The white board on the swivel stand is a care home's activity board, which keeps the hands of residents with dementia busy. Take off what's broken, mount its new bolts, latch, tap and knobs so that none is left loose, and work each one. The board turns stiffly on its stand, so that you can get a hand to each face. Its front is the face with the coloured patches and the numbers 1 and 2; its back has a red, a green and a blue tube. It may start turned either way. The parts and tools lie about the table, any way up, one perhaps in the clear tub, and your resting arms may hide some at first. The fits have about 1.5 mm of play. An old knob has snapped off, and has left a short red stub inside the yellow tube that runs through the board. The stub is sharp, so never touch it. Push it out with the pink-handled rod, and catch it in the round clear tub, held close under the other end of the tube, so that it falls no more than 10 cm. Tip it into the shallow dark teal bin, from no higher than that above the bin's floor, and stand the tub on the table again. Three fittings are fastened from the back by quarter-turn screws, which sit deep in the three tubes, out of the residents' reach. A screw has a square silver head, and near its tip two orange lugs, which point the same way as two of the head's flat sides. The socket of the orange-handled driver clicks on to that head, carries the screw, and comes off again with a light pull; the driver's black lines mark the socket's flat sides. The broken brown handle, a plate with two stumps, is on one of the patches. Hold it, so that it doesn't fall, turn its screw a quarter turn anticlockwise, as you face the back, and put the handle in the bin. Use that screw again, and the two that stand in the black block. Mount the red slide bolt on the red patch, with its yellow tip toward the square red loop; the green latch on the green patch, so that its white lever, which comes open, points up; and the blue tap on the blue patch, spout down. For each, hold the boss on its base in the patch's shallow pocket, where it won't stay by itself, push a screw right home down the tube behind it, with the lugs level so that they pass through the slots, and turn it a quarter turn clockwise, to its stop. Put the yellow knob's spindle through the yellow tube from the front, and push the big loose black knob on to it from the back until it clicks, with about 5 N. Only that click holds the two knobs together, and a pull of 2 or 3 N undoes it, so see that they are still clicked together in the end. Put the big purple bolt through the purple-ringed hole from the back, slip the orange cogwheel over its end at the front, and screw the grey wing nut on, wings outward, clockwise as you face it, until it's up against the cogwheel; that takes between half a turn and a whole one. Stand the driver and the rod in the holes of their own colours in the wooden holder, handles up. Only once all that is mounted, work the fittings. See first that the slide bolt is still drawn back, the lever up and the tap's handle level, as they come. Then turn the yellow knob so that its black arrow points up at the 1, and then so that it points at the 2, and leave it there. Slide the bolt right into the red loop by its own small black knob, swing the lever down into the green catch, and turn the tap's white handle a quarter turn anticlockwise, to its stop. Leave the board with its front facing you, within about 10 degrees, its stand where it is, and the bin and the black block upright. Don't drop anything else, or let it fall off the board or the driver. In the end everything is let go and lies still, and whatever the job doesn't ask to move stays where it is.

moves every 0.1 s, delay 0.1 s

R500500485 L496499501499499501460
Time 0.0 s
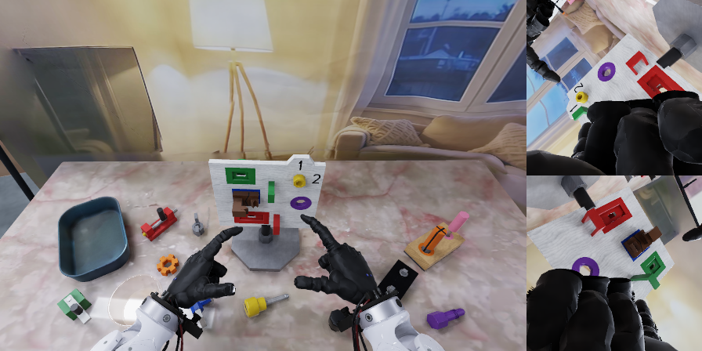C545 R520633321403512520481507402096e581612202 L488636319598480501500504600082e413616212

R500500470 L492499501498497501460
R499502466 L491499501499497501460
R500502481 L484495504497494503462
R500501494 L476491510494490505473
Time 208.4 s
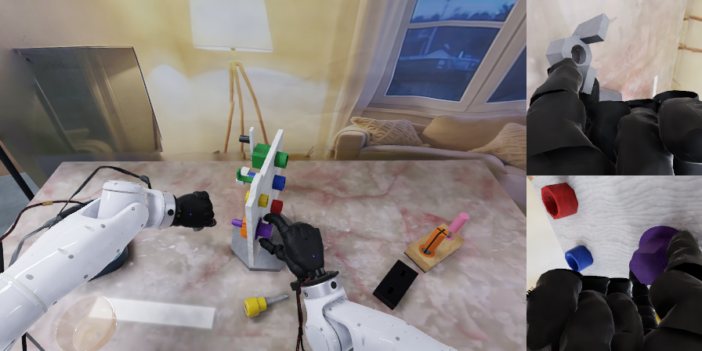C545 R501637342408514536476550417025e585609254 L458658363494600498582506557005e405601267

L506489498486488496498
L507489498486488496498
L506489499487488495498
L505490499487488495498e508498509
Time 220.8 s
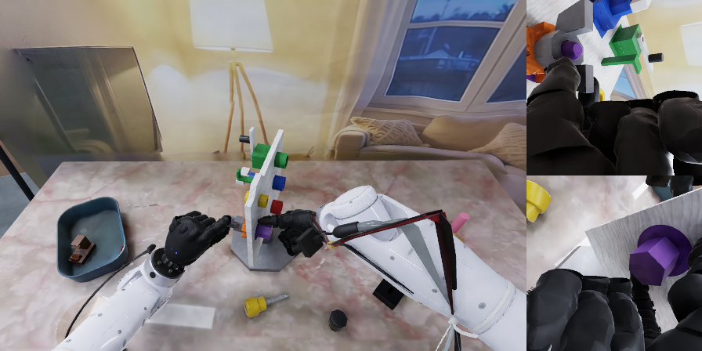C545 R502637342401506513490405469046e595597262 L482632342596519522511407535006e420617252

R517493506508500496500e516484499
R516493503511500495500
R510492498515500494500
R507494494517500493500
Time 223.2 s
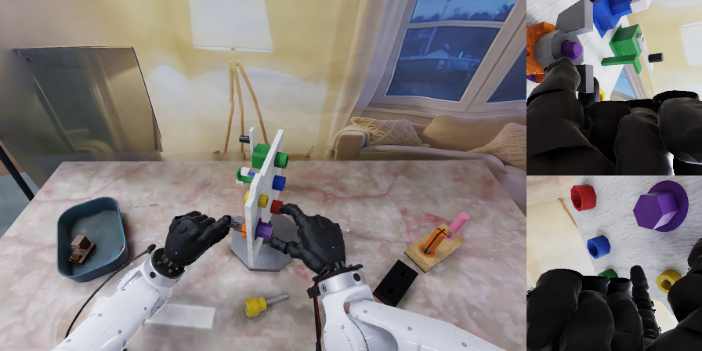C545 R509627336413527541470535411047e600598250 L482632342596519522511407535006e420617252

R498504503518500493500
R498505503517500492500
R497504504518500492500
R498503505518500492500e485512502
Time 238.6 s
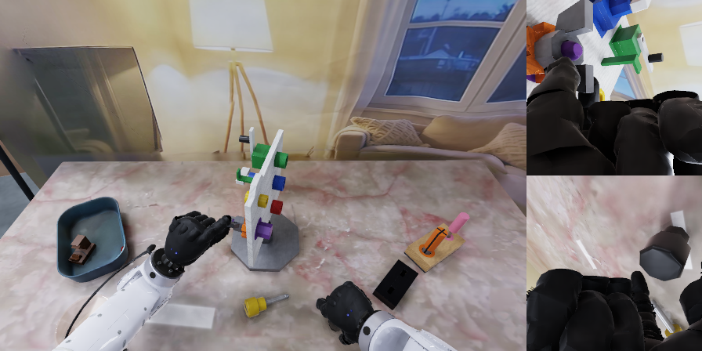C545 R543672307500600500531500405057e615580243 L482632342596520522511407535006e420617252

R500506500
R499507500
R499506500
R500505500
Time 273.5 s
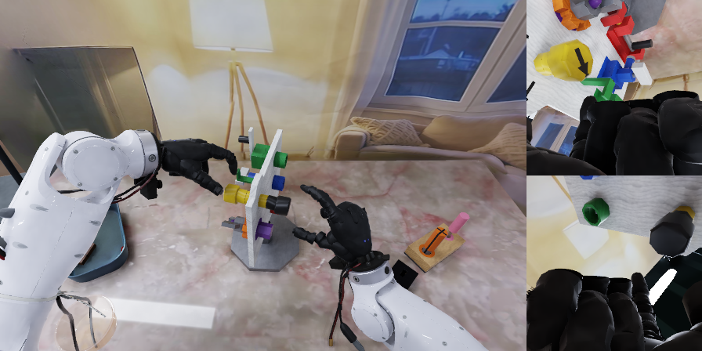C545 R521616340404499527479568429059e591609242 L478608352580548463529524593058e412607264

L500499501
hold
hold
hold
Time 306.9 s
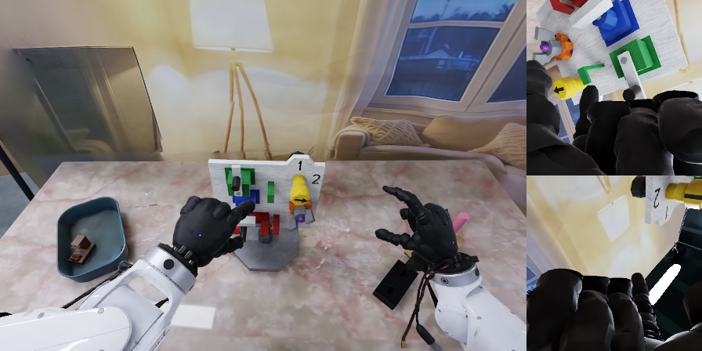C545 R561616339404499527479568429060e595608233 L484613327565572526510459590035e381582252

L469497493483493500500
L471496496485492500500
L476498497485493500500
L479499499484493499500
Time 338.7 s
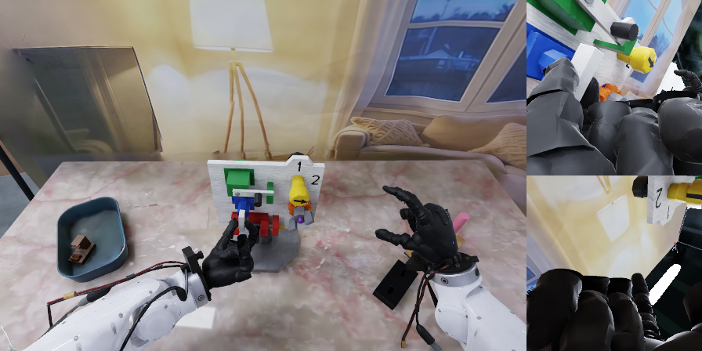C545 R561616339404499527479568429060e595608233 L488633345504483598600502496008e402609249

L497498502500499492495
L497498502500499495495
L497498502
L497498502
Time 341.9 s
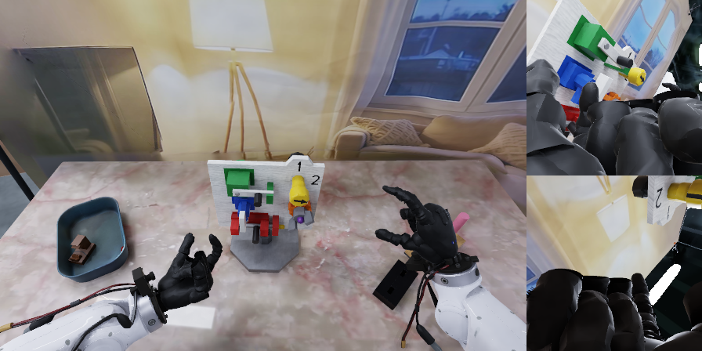C545 R561616339404499527479568429060e595608233 L462632335503482598600501497028e387598239

L476502501
L481501501
L482501500
L481501501
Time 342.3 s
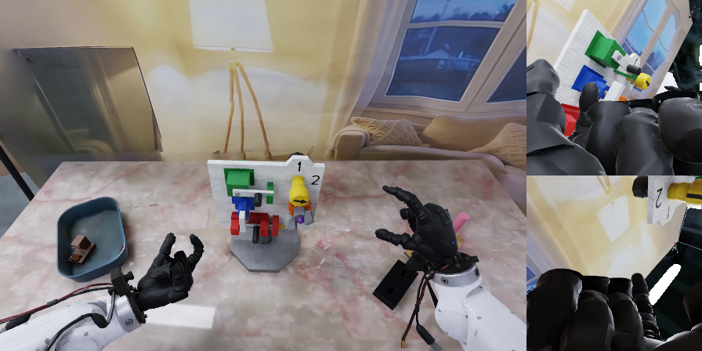C545 R561616339404499527479568429060e595608233 L454633335503482598600501497028e385595238

L485501501
L488501501
L491501501
L491501500
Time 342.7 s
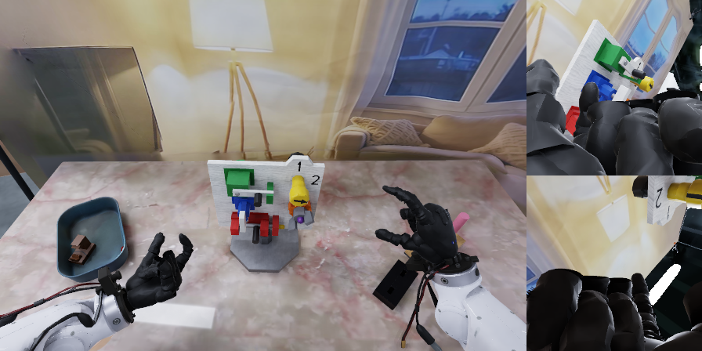C545 R561616339404499527479568429060e595608233 L450633335503482598600501497028e384594238

L491500500
L491501501
L491501501
L494500501
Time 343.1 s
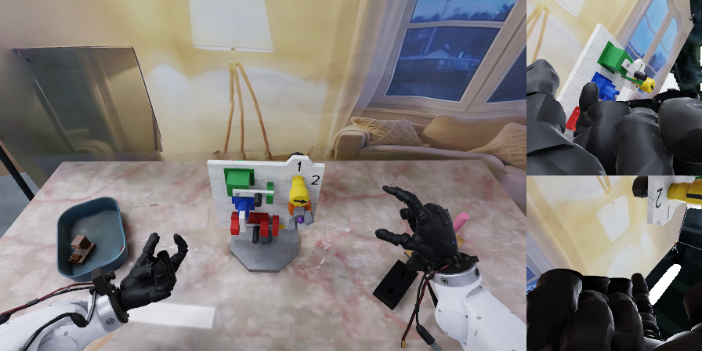C545 R561616339404499527479568429060e595608233 L447633335503482598600501497028e383593238

L497500500
hold
hold
hold
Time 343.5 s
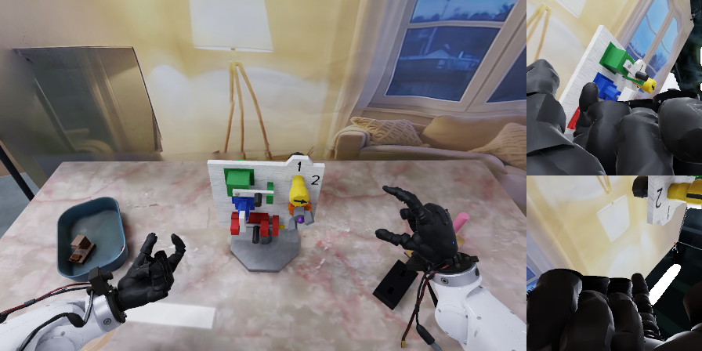C545 R561616339404499527479568429060e595608233 L447633335503482598600501497028e383593238

hold
hold
hold
hold
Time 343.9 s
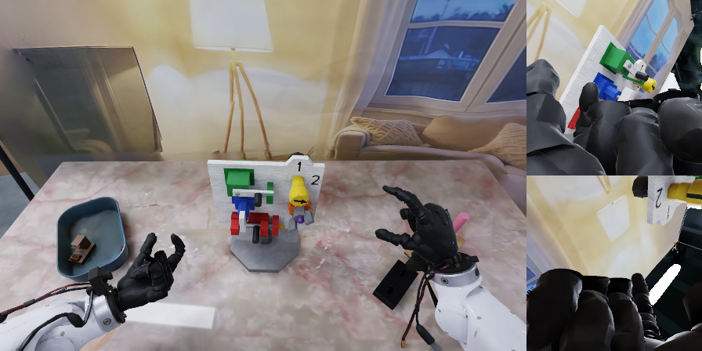C545 R561616339404499527479568429060e595608233 L447633335503482598600501497028e383593238

hold
hold
hold
hold
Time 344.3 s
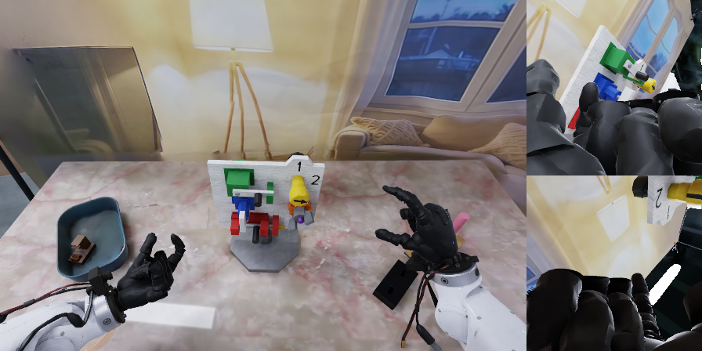C545 R561616339404499527479568429060e595608233 L447633335503482598600501497028e383593238

hold
hold
hold
hold
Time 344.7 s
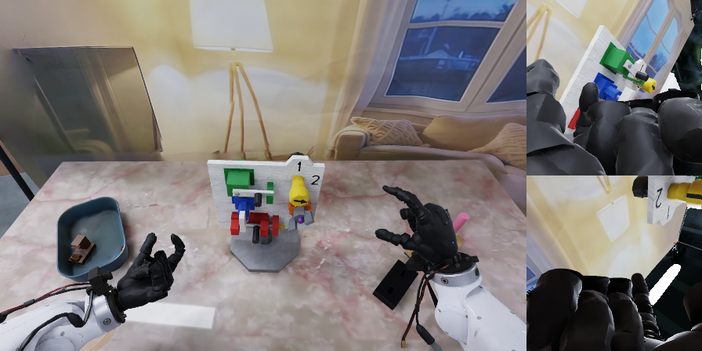C545 R561616339404499527479568429060e595608233 L447633335503482598600501497028e383593238

done
